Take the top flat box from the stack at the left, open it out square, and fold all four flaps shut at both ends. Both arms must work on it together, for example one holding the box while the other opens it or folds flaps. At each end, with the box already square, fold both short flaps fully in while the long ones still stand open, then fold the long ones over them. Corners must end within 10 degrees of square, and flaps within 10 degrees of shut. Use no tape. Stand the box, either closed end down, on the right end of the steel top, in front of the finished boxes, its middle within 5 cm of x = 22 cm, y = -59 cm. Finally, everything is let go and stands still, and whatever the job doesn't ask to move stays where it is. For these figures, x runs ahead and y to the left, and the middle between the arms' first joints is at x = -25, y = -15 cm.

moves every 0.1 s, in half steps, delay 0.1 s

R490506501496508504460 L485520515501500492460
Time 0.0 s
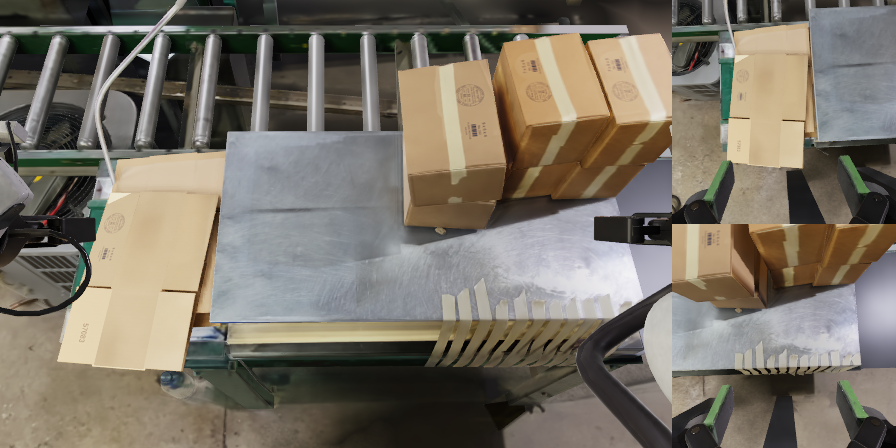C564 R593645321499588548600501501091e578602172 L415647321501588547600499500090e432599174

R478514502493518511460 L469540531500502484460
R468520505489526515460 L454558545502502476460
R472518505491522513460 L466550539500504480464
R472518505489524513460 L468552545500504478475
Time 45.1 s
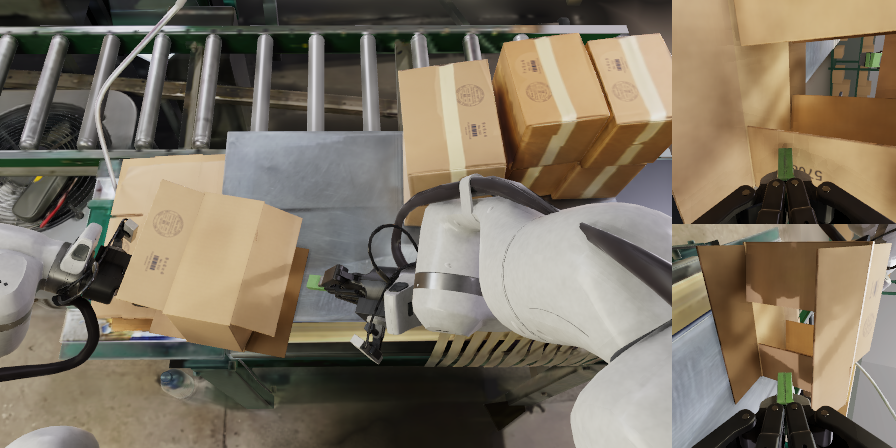C564 R490714328414544526457410509000e563581262 L434729322588543483543410492000e348643232

R419514512
R422490507499498506500
R436466500499498506500
R465456493498498504500
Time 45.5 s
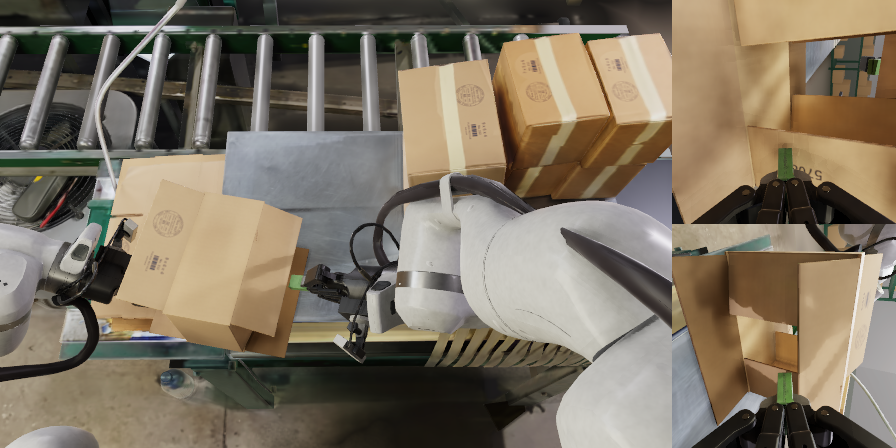C564 R481712328412541523459409507000e562581263 L434729322588544483543410492000e348643232

R487450487498498502500
R492488477
R489526465500496500500
R488550463
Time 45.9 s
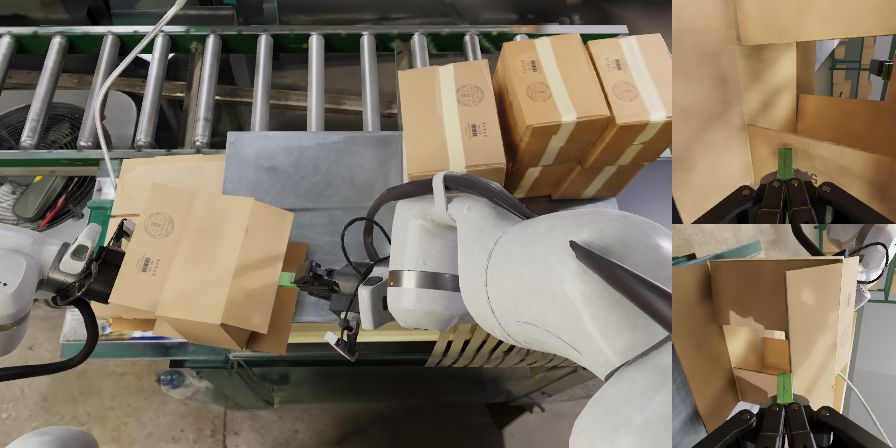C564 R479709326411541521460409508000e561581261 L434729322588544483543410492000e348643232

R477572466500496500500
R467586473
R460596478502496504500
R438590486504496504500
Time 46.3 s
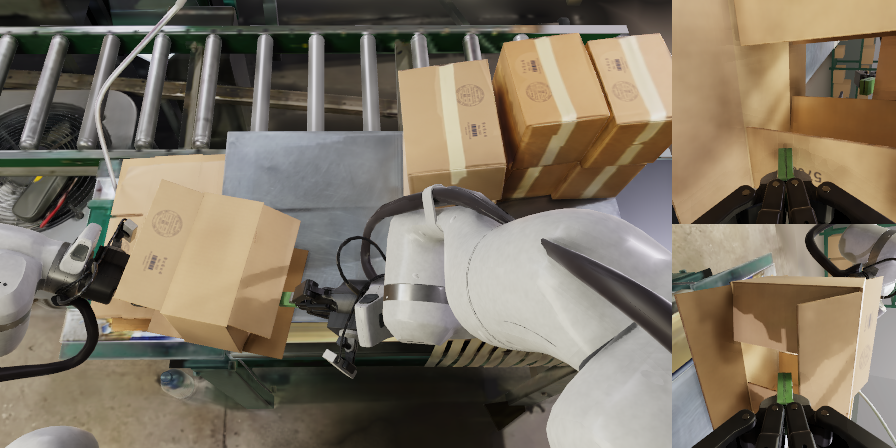C564 R477718320411543518459410510000e558584265 L434729322588544483543410492000e348643232

R419580496504498504500
R420562504506500503500
R425544509506500503500
R435532516508500503500
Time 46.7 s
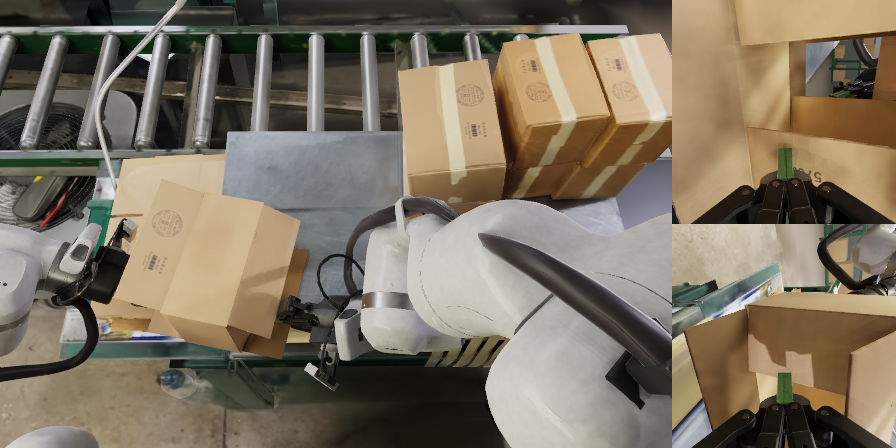C564 R468727317411542517459409511000e551589272 L434729322588544483543410492000e348643232

R456522524508500501500
R473516529508502501500
R485516534510506499500
R494514539510508497500
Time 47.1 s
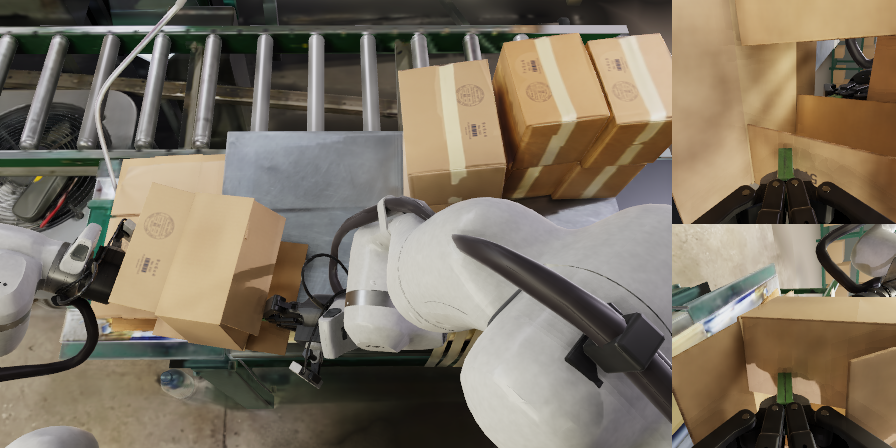C564 R463728319410540517461409510000e549592274 L434729322588544483543410492000e348643232

R515516557512510497500
R535516573512512497500
R553516587512514497500
R543516570510510497500
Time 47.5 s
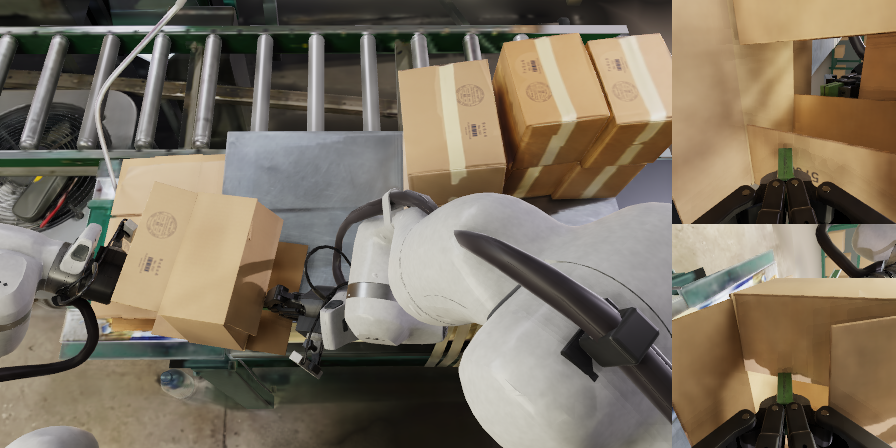C564 R467728327412541523461409510000e549592276 L434729322588544482543410492000e348643232

R529516574512508497500
R518516581512506497500
R513516591512506497500
R490520581510504497500
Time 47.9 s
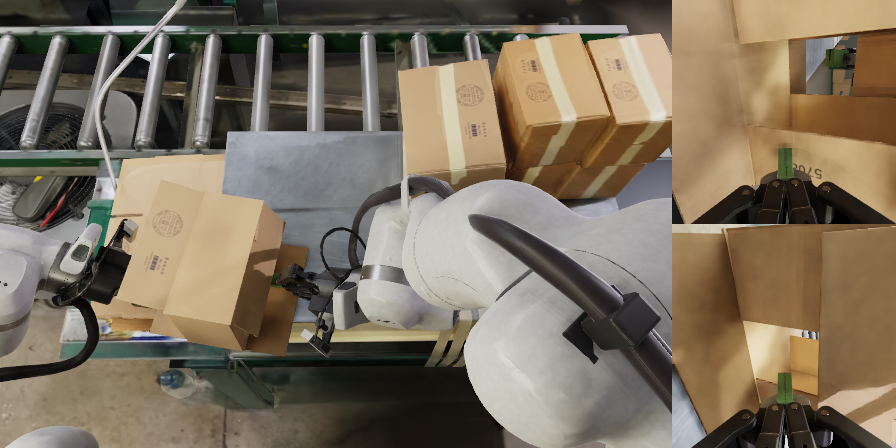C564 R472727338413540529461408510000e551593278 L434729322588544482543410492000e348643232

R468522563506502495500
R463524534
R467524511e484524520
R475522494e489516513
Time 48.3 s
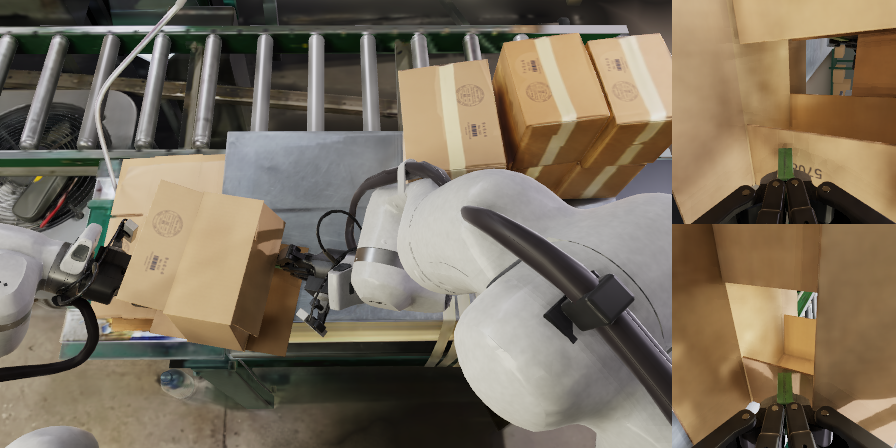C564 R469727344414540531461408508000e550595280 L434729322588544482543410492000e348643232

R483520488
R519516484
R552512479502500500500
R580508472
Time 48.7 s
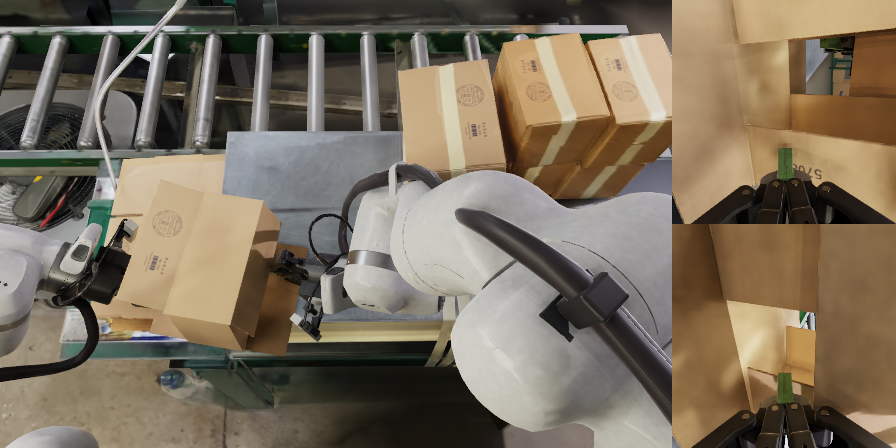C564 R469729342414542529459409510000e550596280 L434729322588544482543410492000e348643232

R572498475
R575478469506498501500
R575464463506496501500
R576456459506494499500
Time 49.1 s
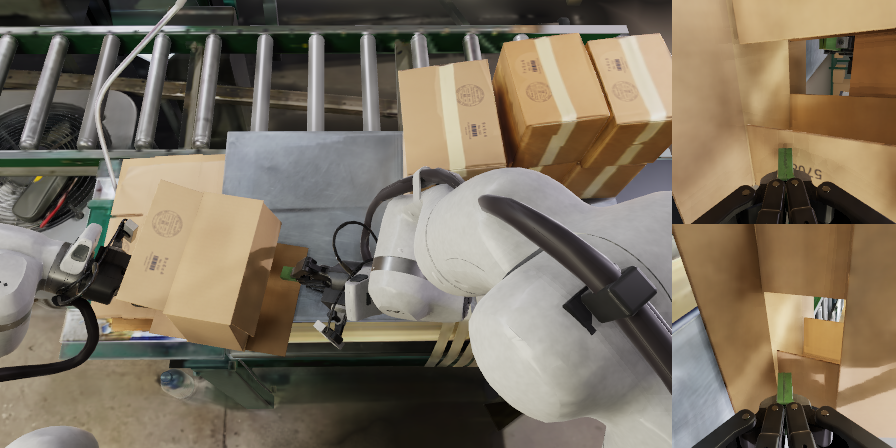C564 R480730338415543528458410511000e554593279 L434729322588544482543410492000e348643232

R567456463506494501500
R549446467506496501500
R531442471504496504500
R520442474
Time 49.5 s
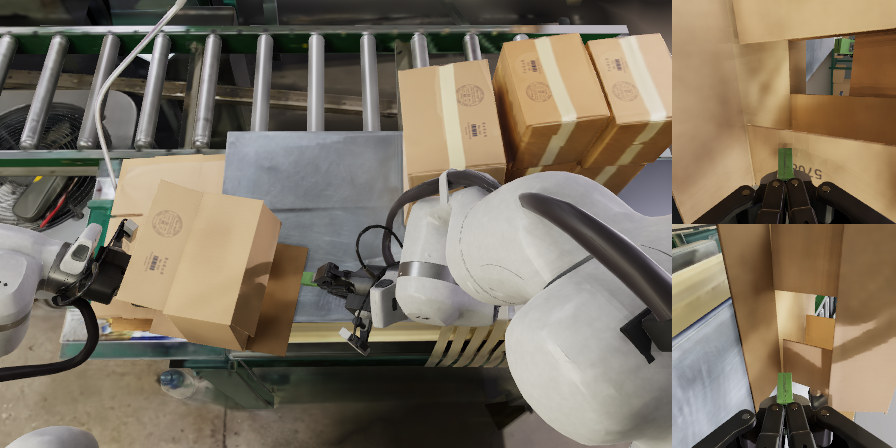C564 R488726334415545527456411509000e559588274 L434729322588544482543410492000e348643232

R514446479
R514454483
R515462485500500502500
R513468487
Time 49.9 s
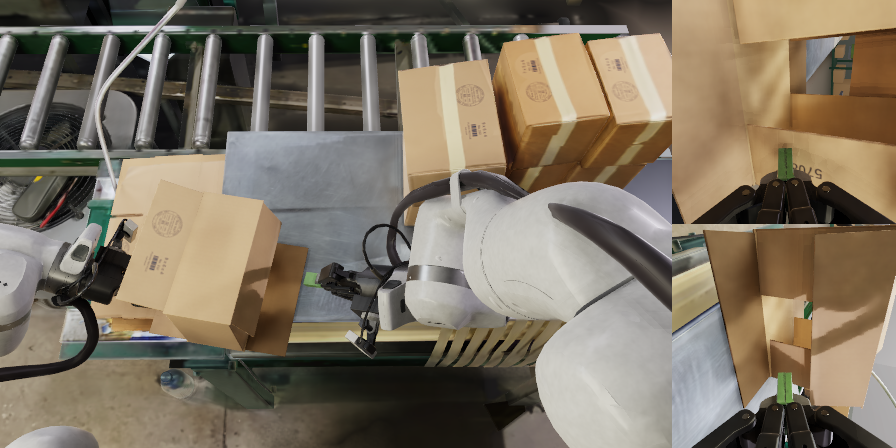C564 R489720332414543527457410508000e562584269 L434729322588544482543410492000e348643232

R513472489
R513474491500498498500
R513474491
R511478493
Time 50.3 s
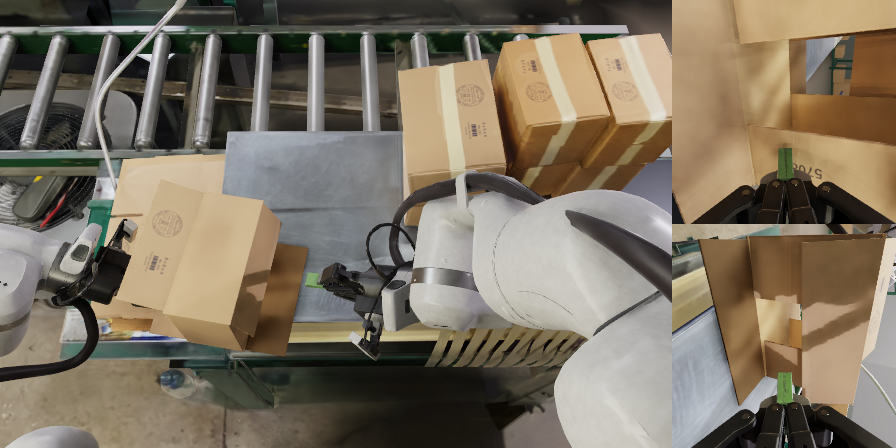C564 R490717330414544526457410508000e563582266 L434729322588544482543410492000e348643232

R510484495
R508490497
R508494497
R506496499
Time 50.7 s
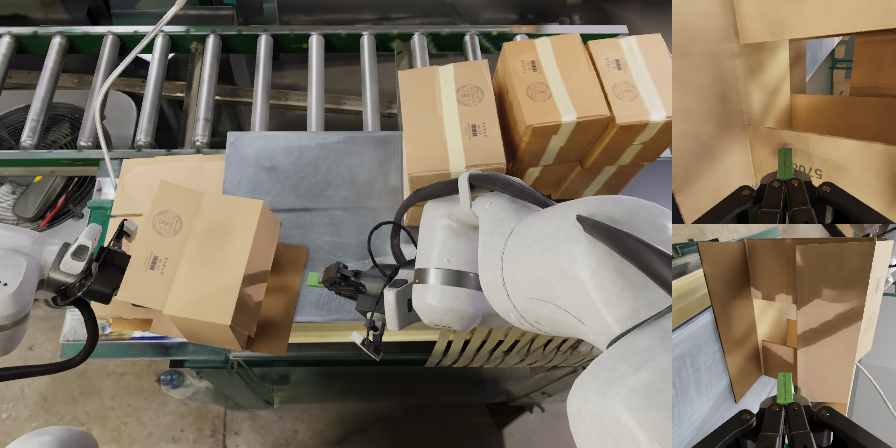C564 R490715330414544526457410508000e564581264 L434729322588544482543410492000e348643232

R506496499
R504494500
R502494498
R500496498
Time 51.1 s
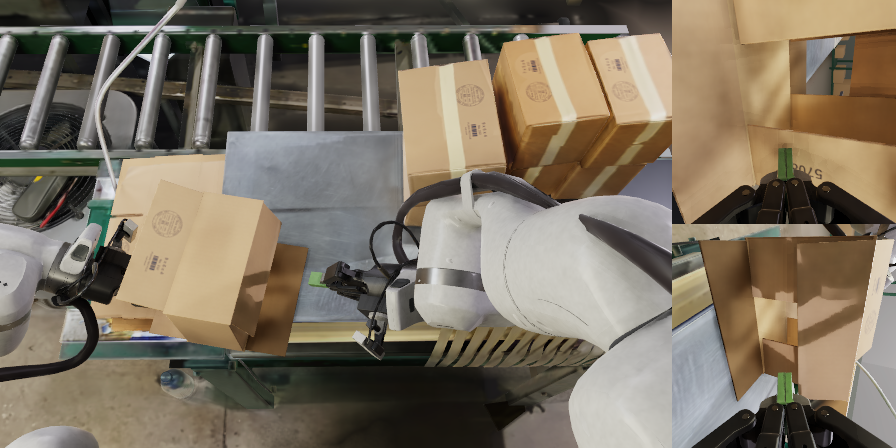C564 R492715330414544526457410508000e564581263 L434729322588544483543410492000e348643232

R498498496
R498500496
R496502498
hold
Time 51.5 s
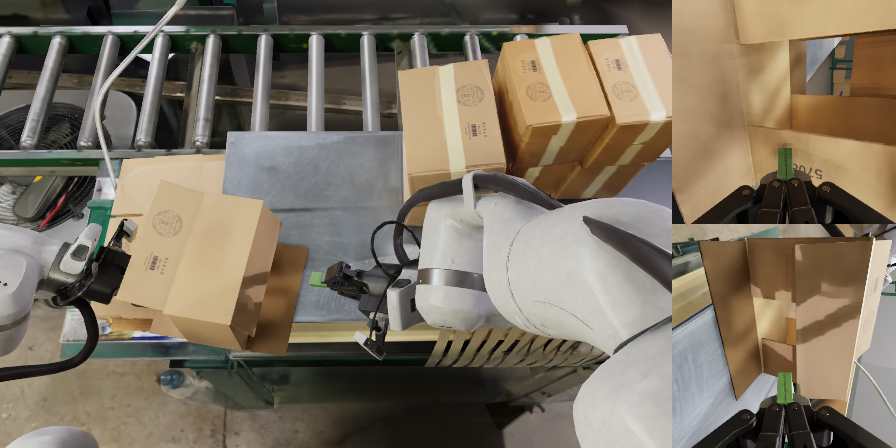C564 R491714330414544526456410508000e564581263 L434729322588544483543410492000e348643232

hold
hold
hold
R478522504503500514500
R457542508504500526500
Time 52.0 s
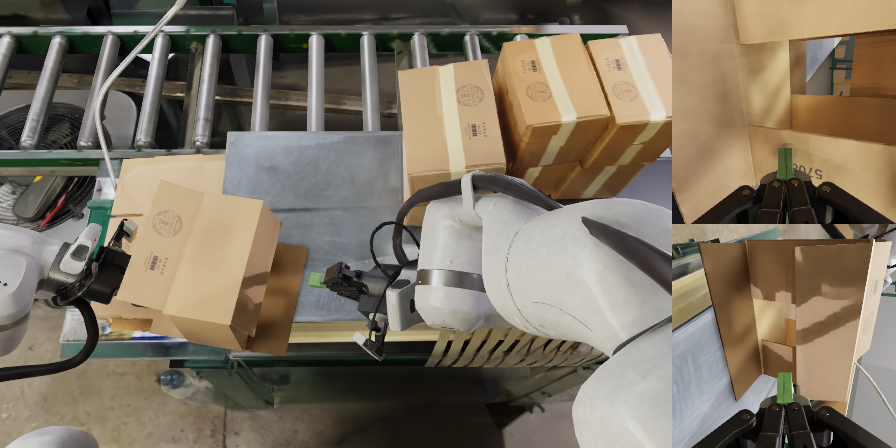C564 R491714329414543525457410508000e563582265 L434729322588544483543410492000e348643232

R447556511507500531500
R435570518509502533500
R424574525512504537500
R436562528511504531500
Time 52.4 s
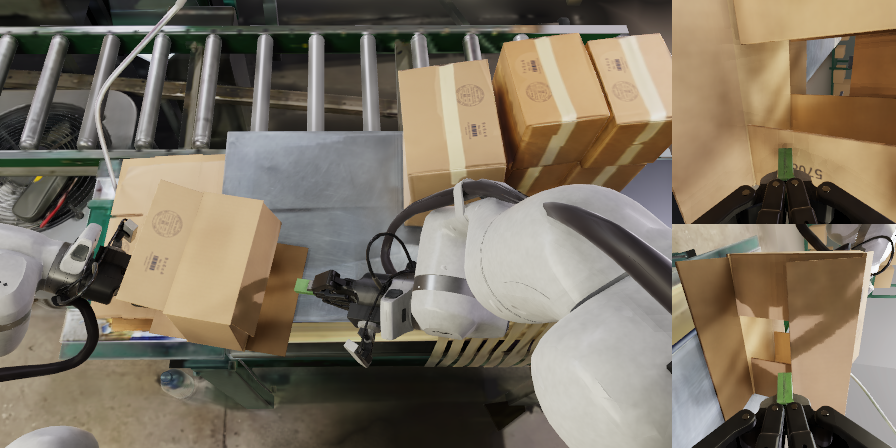C564 R482719328407528525473404507000e559588274 L434729322588544483543410492000e348643232

R427548531510504523500
R415532534510504517500
R427516533509506513500
R430512529509504511500
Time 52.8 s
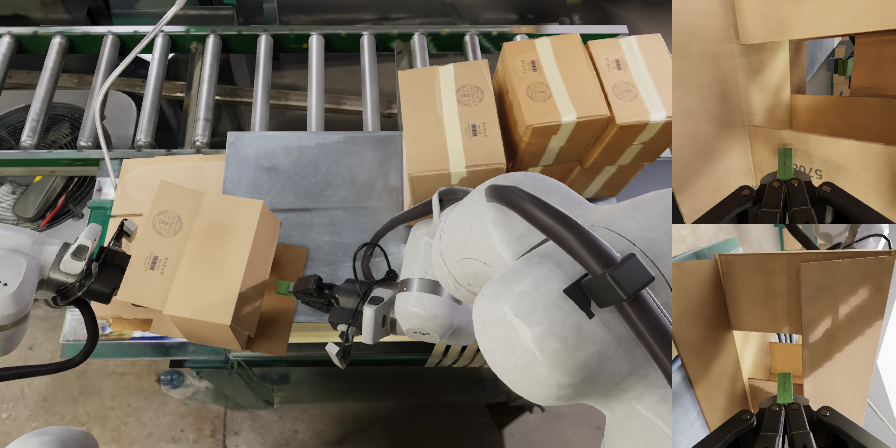C564 R472723330405519525482402506000e554596283 L434729322588544483543410492000e348643232

R438514524509504509500
R454510520509504507500
R468504519509506507500
R491498515507506505500
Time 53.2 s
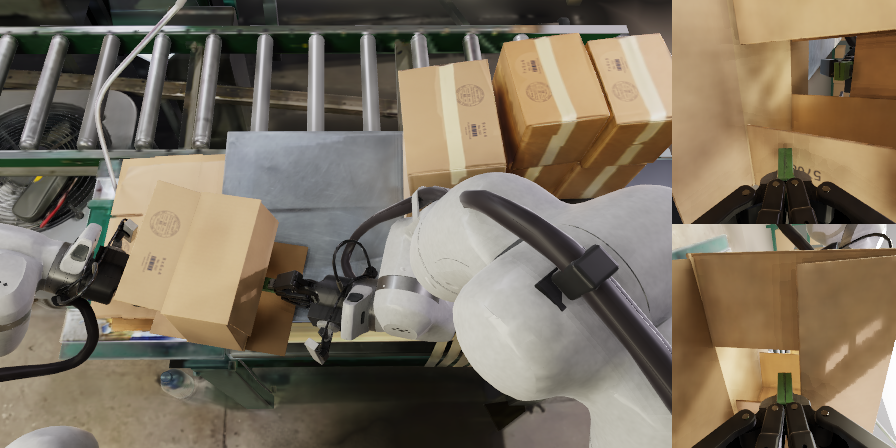C564 R465723332405516525485401505000e551599285 L434729322588544483543410492000e348643232

R509494511506506503500
R525488508506506503500
R539480504506506503500
R552464501506506503500
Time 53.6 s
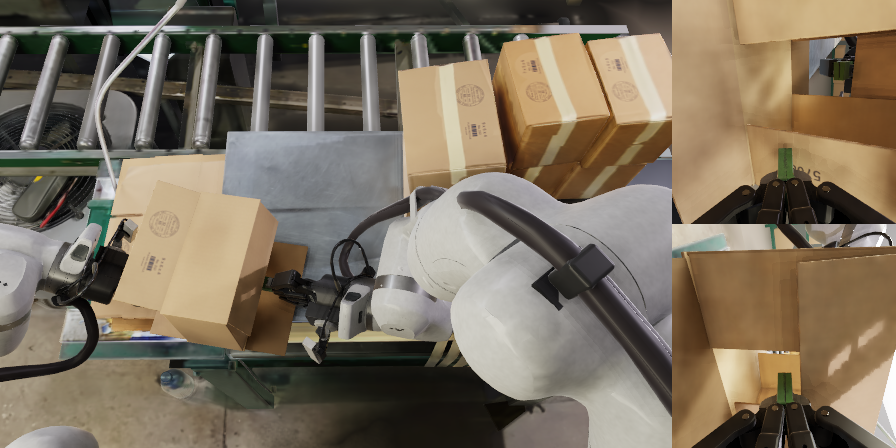C564 R466723332405516526484401505000e552598284 L434729322588544483543410492000e348643232

R562448496506504503500
R562430492506502499500
R559418490506502497500
R547410489503502494500
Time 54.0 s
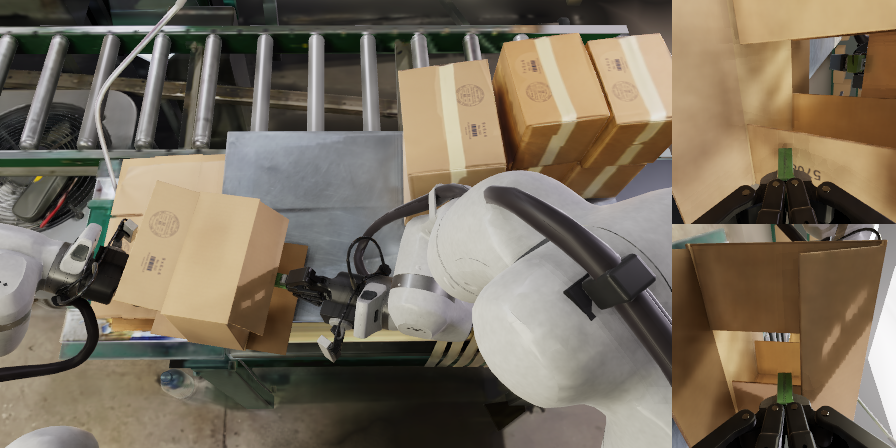C564 R474717332405516527484401504000e556593280 L434729322588544483543410492000e348643232

R539412488501500490500
R537428488499500486500
R539444488499500486500
R549466485497500486500
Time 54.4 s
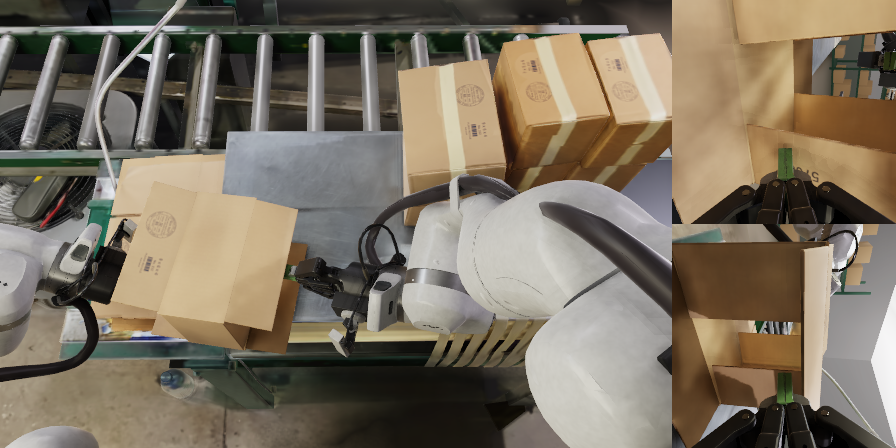C564 R478707332406522527479402504000e561585270 L434729322588544483543410492000e348643232

R553482485497500488500
R553492487497500488500
R547496491499500490500
R540496494499500492500
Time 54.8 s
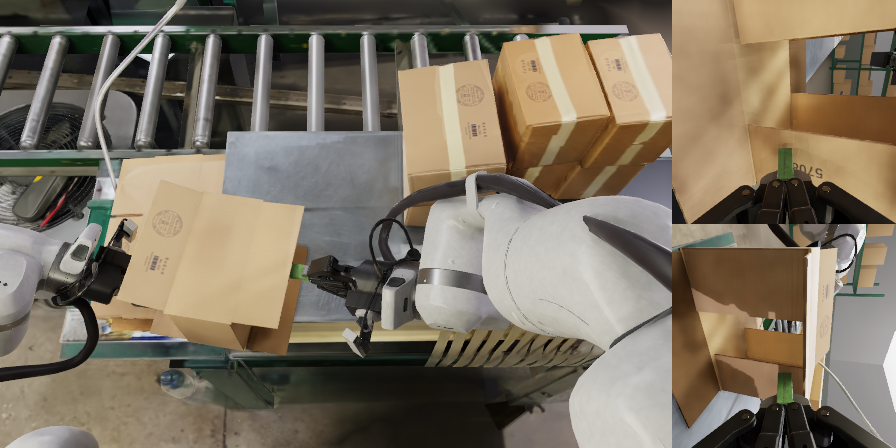C564 R485705330407528525473404505000e565581263 L434729322588544483543410492000e348643232

R534496495499500494500
R530496495
R530496497499500494500
R530498497499500494500
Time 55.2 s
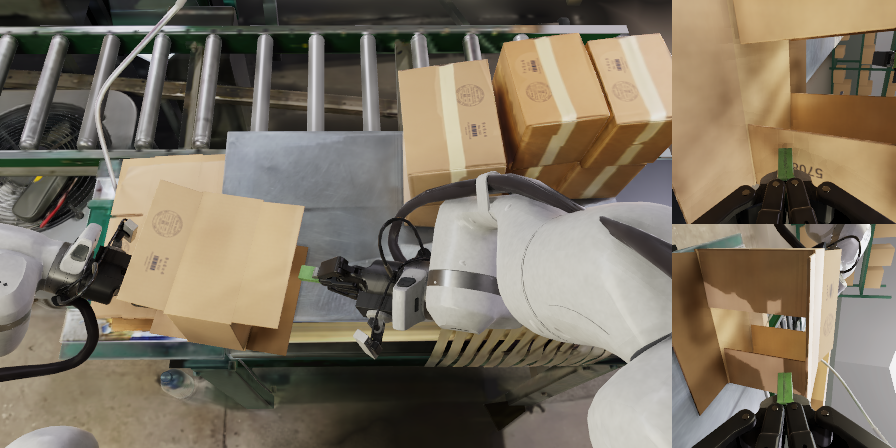C564 R488705329408530525470405505000e566580261 L434729322588544483543410492000e348643232

R526496500
R520496500
R514496501
R510498501
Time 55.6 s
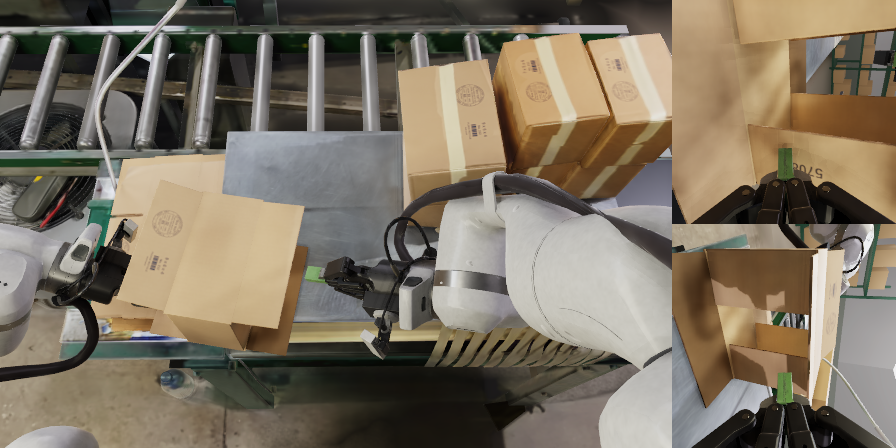C564 R490704329408532524469405505000e568579259 L434729322588544482543410492000e348643232

R510498501
R508498501
R504498500
hold
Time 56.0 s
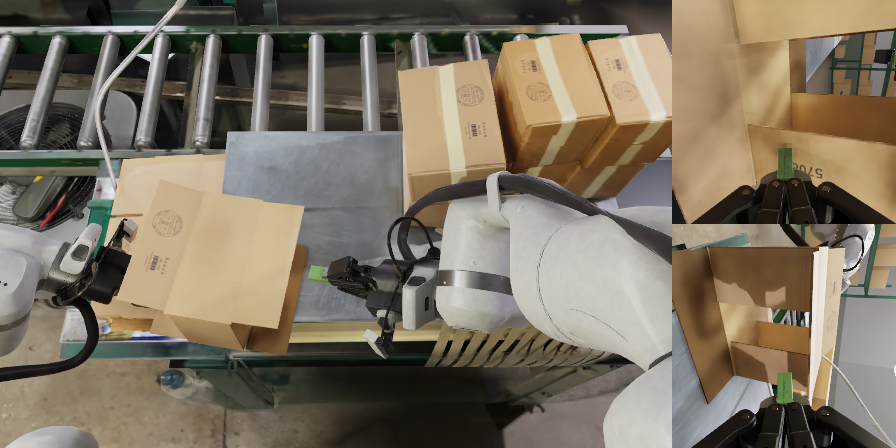C564 R492704329409532525468405505000e568579259 L434729322588544482543410492000e348643232

hold
hold
hold
hold
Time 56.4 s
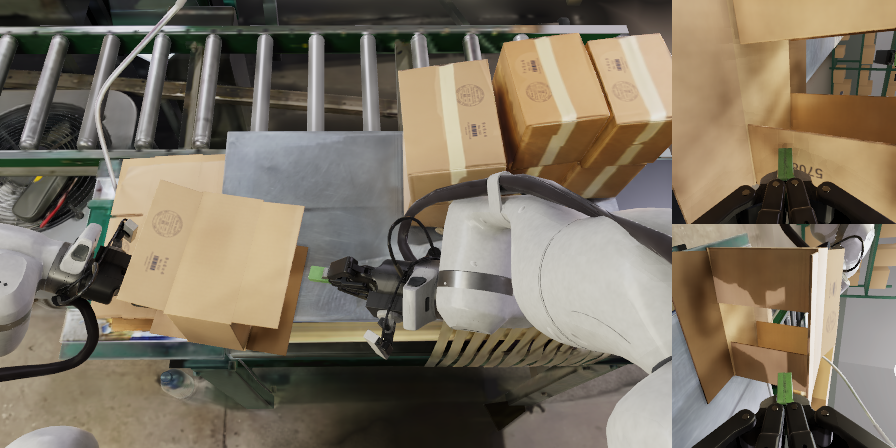C564 R492704328409532525468405505000e568579259 L434729322588544483543410492000e348643232

hold
hold
R498498500497500494500 L478504520498508500540
R496494498497498488500 L455506538494516501540
R494490499497498486500 L448508545492520499538
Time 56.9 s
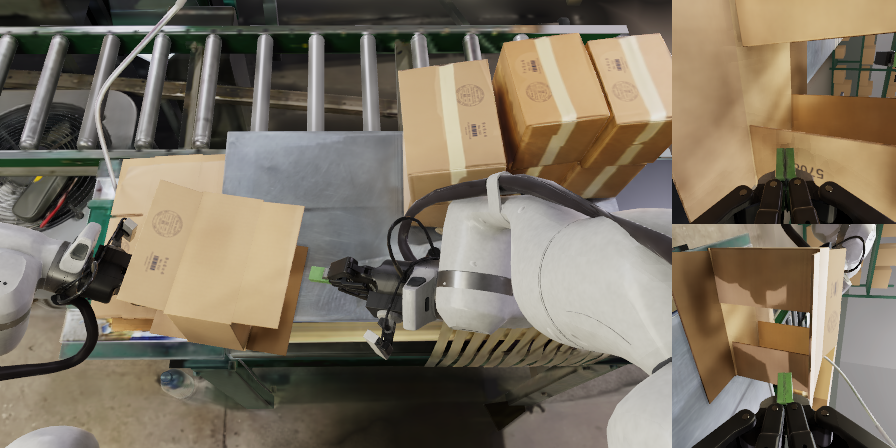C564 R492705328409534525466406506000e568578257 L432730324588544481543410492013e348643235

R480460496497496486500 L445508552490524499528
R467436495497496486500 L449508555488526497518
R457416492497496486500 L449510555487526495508
R461428492499496490500 L460510542489520495500
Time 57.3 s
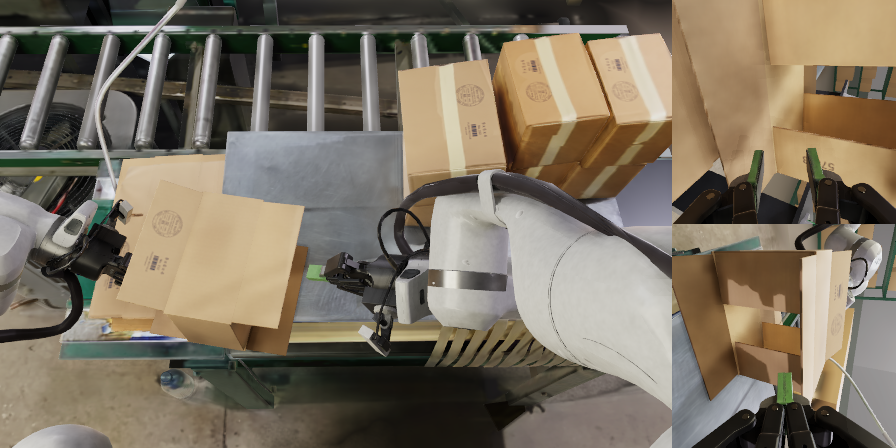C564 R490699328412542523459409508000e570576250 L424731332584545470544411491042e350644248

R445450495499496488500 L461516550487520493500
R430478501497496486500 L461520558487522493500
R426496505495496486500 L461520558487522493500
R435524512495496490500 L475528571485524493500
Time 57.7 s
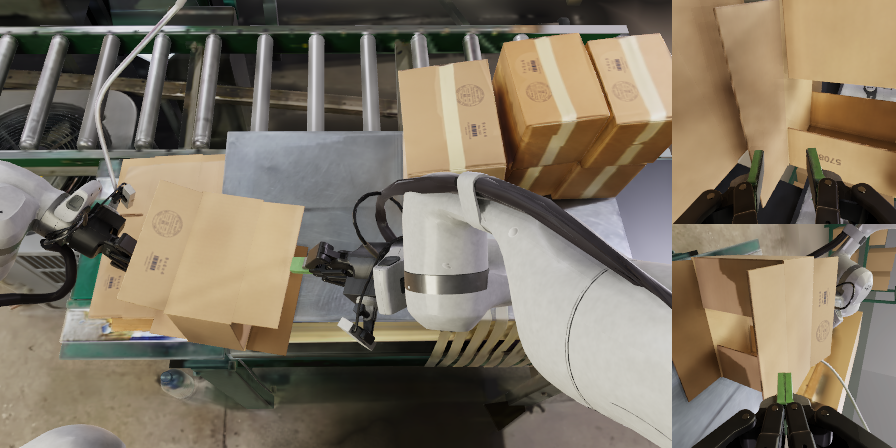C564 R483691327415547522453412508000e571575244 L419733340581543460544410491042e354648263

R450552519495498494500 L487532578483526494500
R466566523 L493532571485522493500
R470590523 L511532547487516495500e563546596
R470602521 L520528520491508495500e540526556
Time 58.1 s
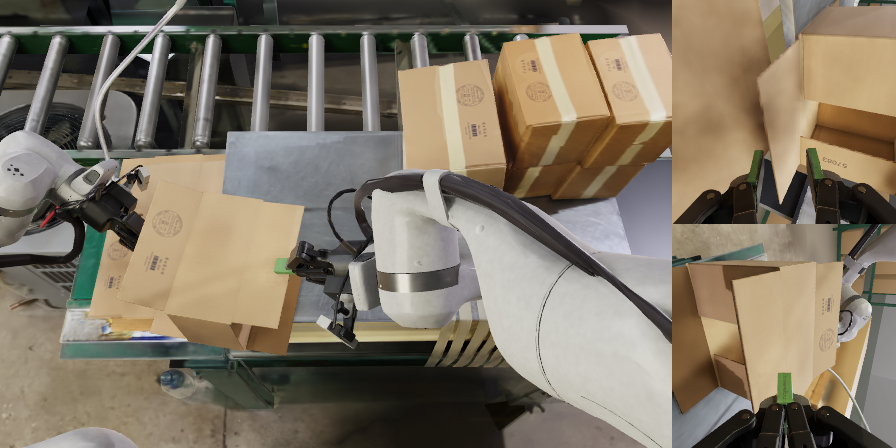C564 R478696328416550520451413510000e567576248 L421737351575541449542410491042e361654279

R472584519 L508516499493504495500
R458584518 L509506487495502494500
R440582522 L515502485
R443564517504496504500 L511502487
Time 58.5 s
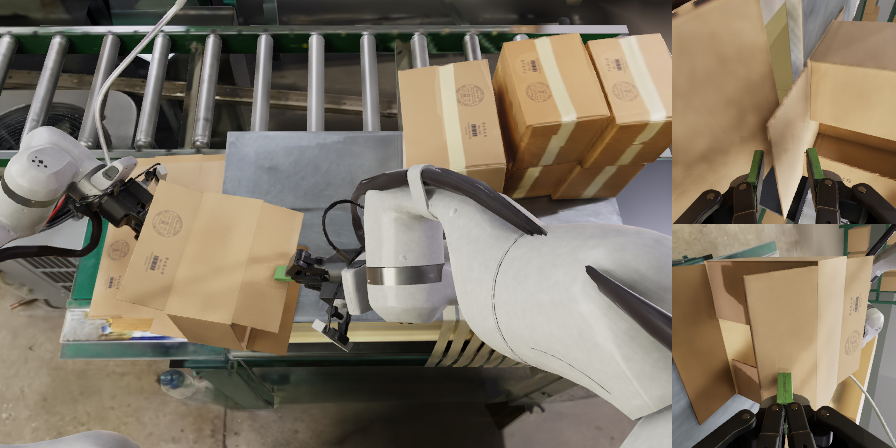C564 R476706329417552520450414511000e562579257 L425740351575539446541409492042e366657285

R437560518504496504500 L525502484e498486498
R435556518504498504500 L535502485e498480498
R443550517504498504500 L527496485498498500473
R455550514504498504500 L511486485500500502473
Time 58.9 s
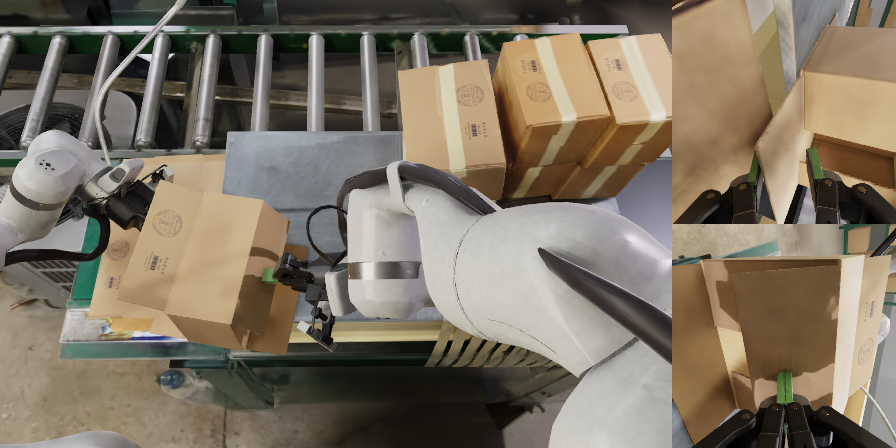C564 R470712330416551519450414511000e558583263 L430740351577536447538408493038e366656285

R497538506 L495478486500500504477
R534524501506498501500 L487474487501500506488
R554512497506500503500 L487476487
R573496491506498503500 L487482485498500504485
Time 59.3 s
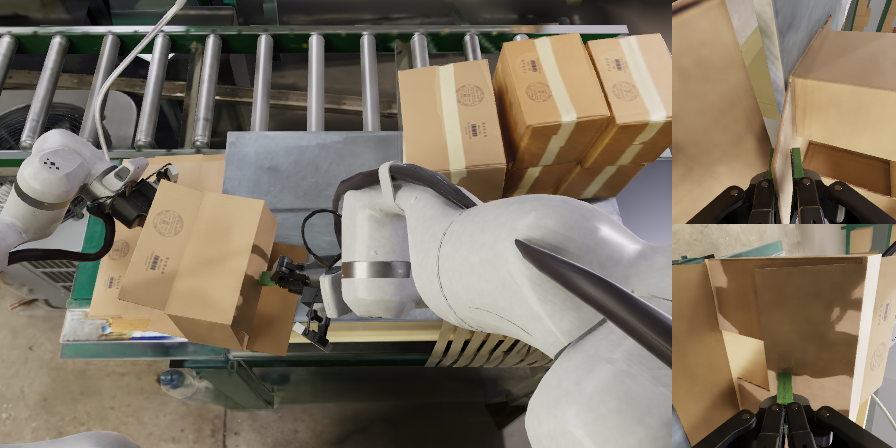C564 R472716331417552520449415512000e558584266 L431738351576537447539408492014e366655285

R585482484507496505500 L489486485498500504485
R590470477507496505500 L491492485498500502489
R566470478505496508500 L491494485
R556470475506496499540 L493476485499500512500
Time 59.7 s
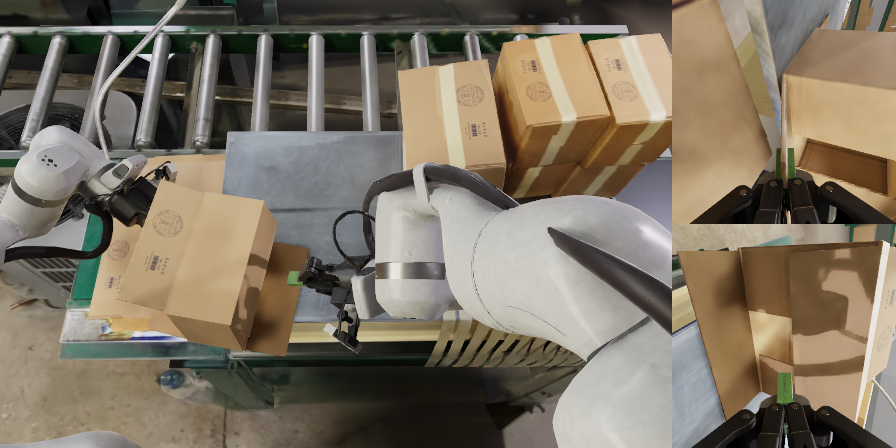C564 R485715330418553521448415511000e562581262 L431737351576537447539408492003e366652284

R550472473507498491540 L496458484500500520500
R552472475509498485540 L504432484503500534496
R558472478508500479540 L510414483504500544496
R556470481508500479540 L520406478507502552496
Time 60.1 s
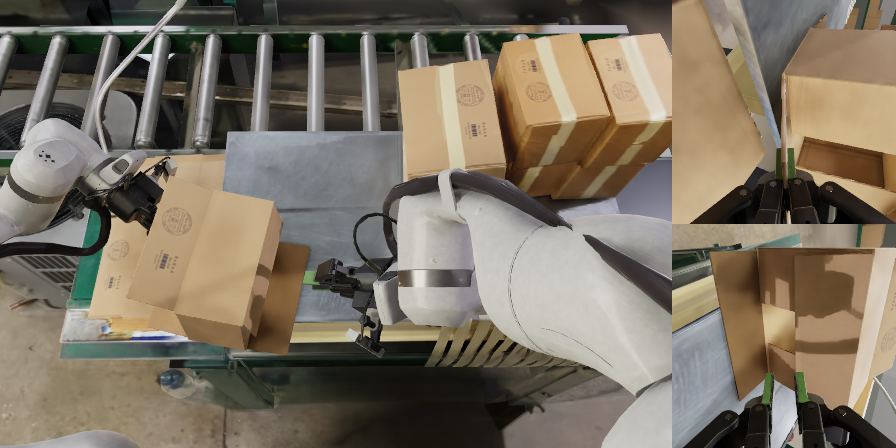C564 R493712328422558523442419508031e566578255 L433730351573544448547412491003e366644283

R554470481508500479539 L525410471508502558496
R538476480506500483530 L519436470505502550496
R534476479504500484520 L523446468505502552496
R534476481504500484511 L527450467507500552496
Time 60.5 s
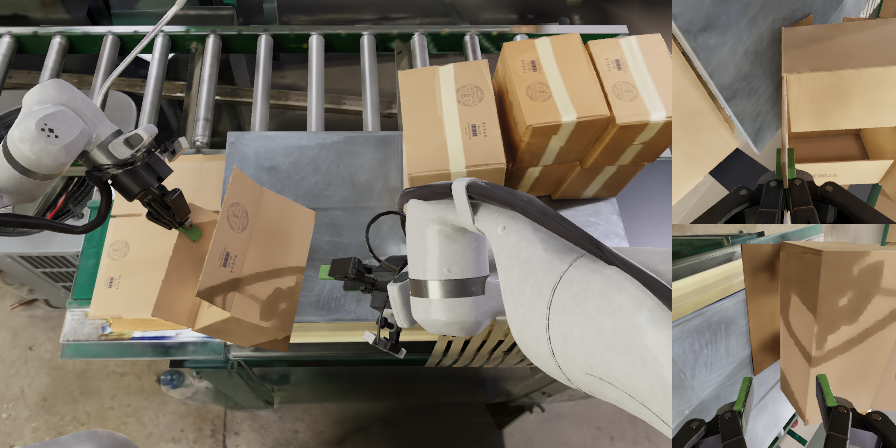C564 R502708328428565527434425506069e570576246 L439716351562560450564424488003e369627280

R526480481503498486500 L521462472506498544496
R529474485505498485500 L528462475507496548496
R533470487504498484500 L534462479507492554496
R523476488503498486500 L525472484506494546496
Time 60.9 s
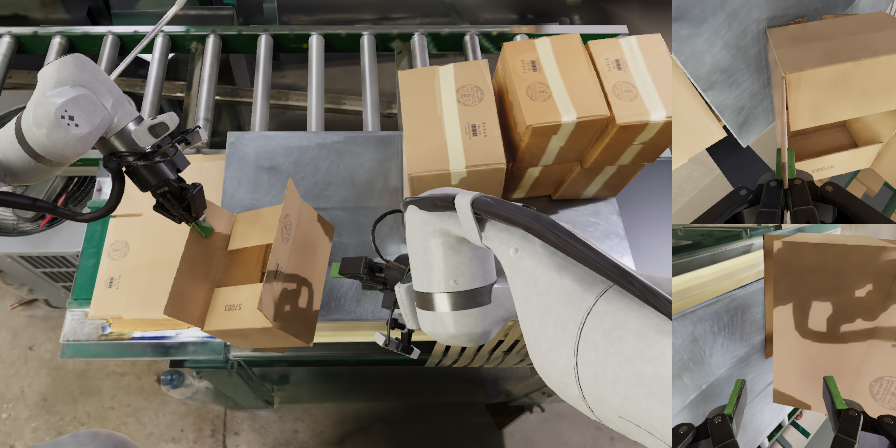C564 R508705328435570529428431504071e573574239 L447708349551572452577437487003e375614278

R523468490505500485500 L533474489507490550496
R521468492504500484500 L536480497507488550496
R515474491503500486500 L528488499504488542496
R512470495503498486500 L529492505504488540496
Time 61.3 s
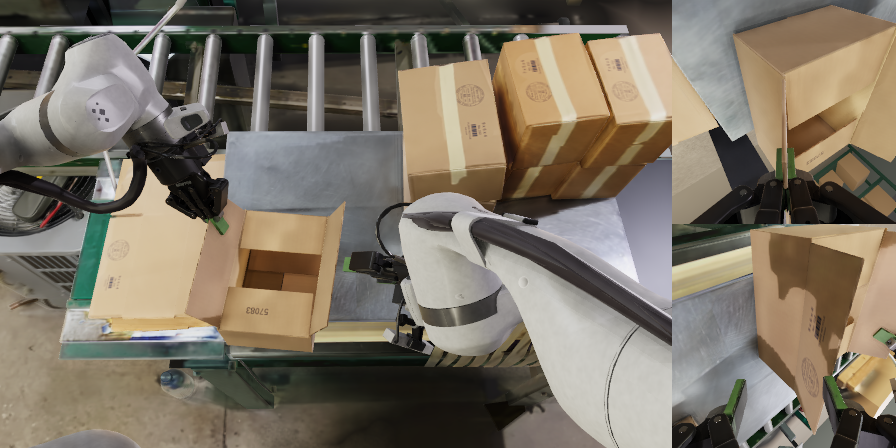C564 R513700329442575532422438503071e576574233 L455703348538581456588453490003e383604277

R508472497503498488500 L523496510503488536496
R506474497503498488500 L521498512503488532496
R501482494501498492500 L511502511504490526496
R497486494499498492500 L503506512504492522496
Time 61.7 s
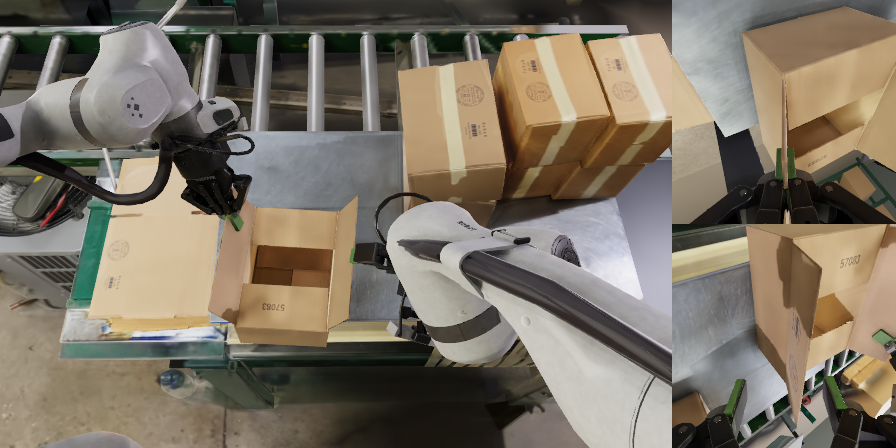C564 R516695331447578534418443502071e578574228 L461701349529586458594465494003e391599277

R495490494499498492500 L497508514502492518496
R496492496499500492500 L493510513502492516496
R494494499499500492500 L495510515501492514496
R496494498497498494500 L496508516503494514496
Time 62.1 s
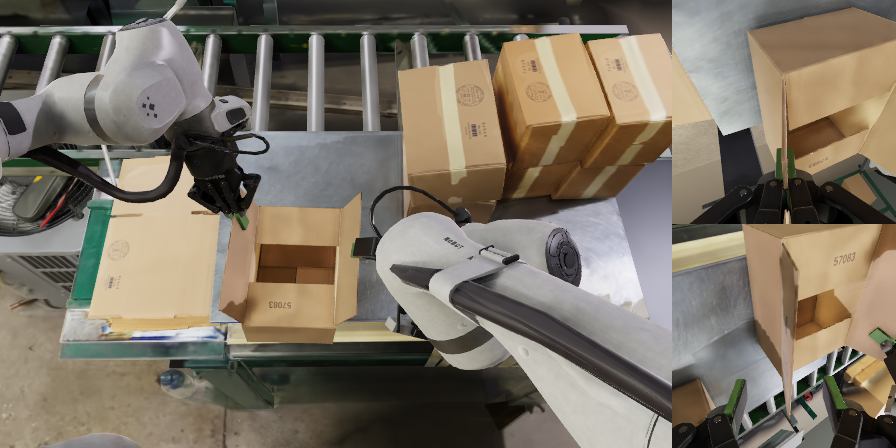C564 R516692332451579536415447501071e578574225 L462701349526587459595470496003e394597278

R496494500497498494500 L498506518503494514496
R498498498e487502485 L496504518503494514496
R497502494e485502489 L494504517503496512496
R495506492 L489504515503496510496e497508508
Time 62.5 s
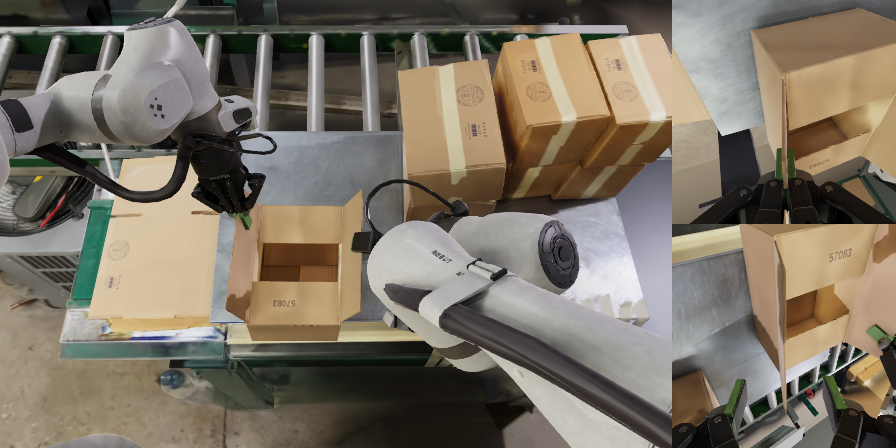C564 R517690333454581537413450501071e578574224 L463702349524588459596473497003e395597278

R493510489494496501500 L487504515501498508496e495510509
R491510487494496501500 L487504515501498506496
R489510487494496501500 L489502513501498506496
R489510487494496503500 L493502511
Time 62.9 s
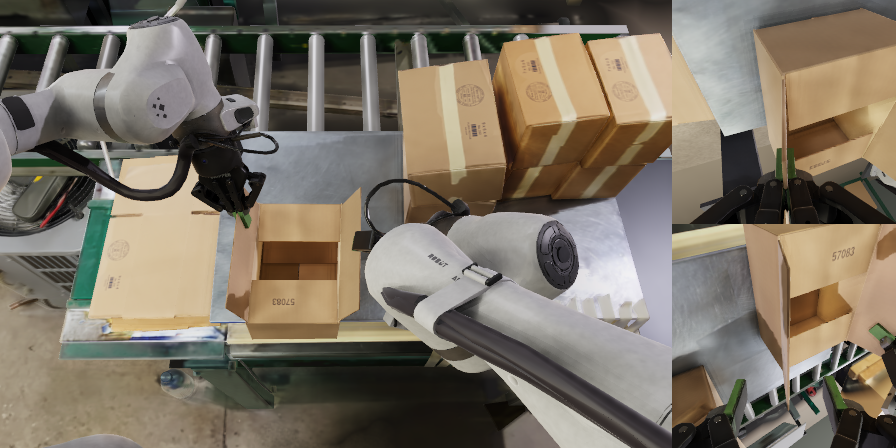C564 R517690333455581537413451501071e577575223 L462702351522589461597475498003e395597279

R493508491 L497502506
R498504496
hold
hold
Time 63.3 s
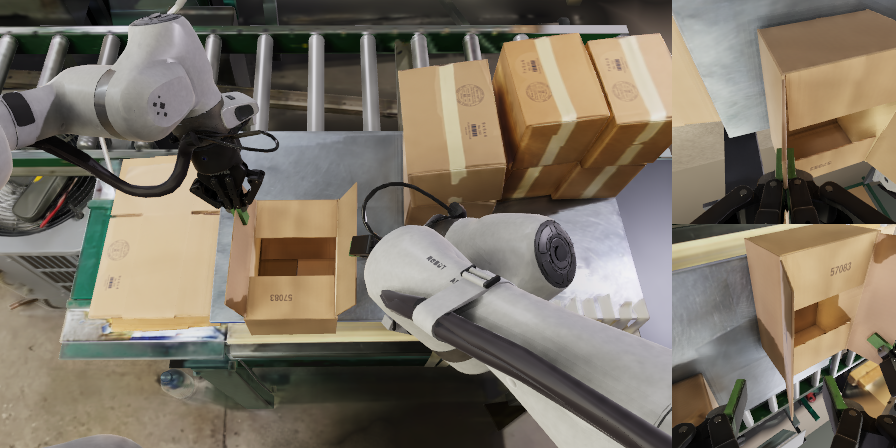C564 R516691332453581535413450501071e576575223 L462702352521590461597477498003e395598279

L502500496
L502498496
hold
hold
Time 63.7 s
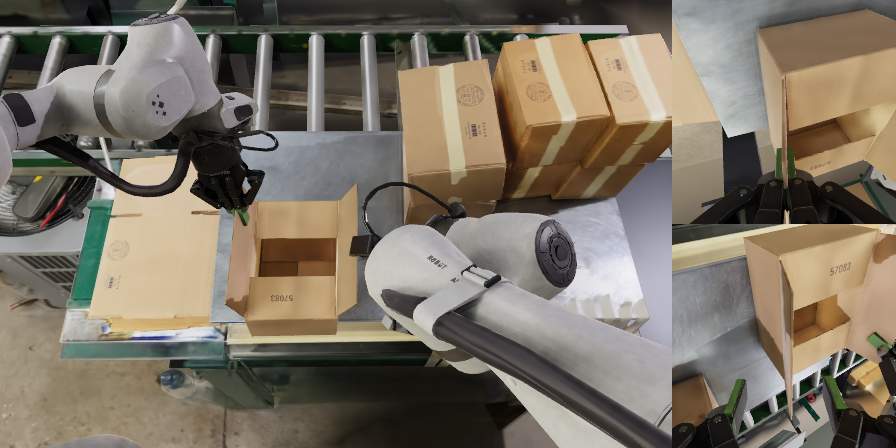C564 R516691332453581535414450502071e577575223 L462703352522589460597476499003e394599280

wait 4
R487522491502500504490
R478546482503502506490
R464570483502502504472
R459588496502502498480
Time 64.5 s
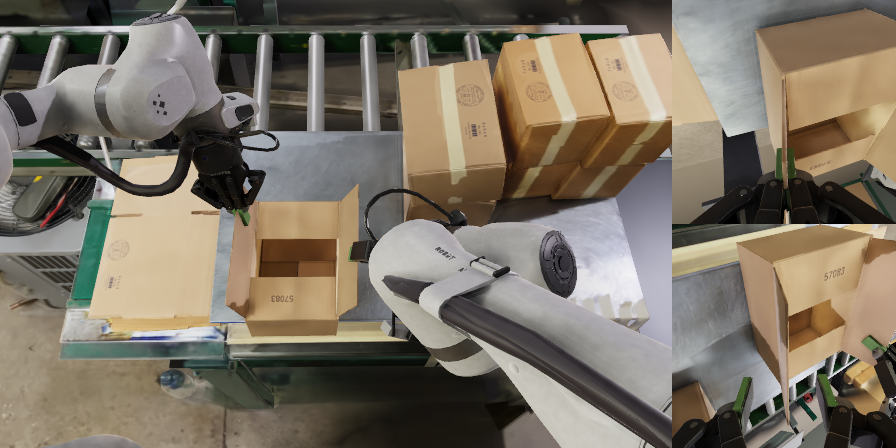C564 R513694329449578535417445501058e576574226 L462702351521589460597476498003e395599280

R471572509501502494482
R479558514499502492473
R487544515499502490480
R495528511501502492463
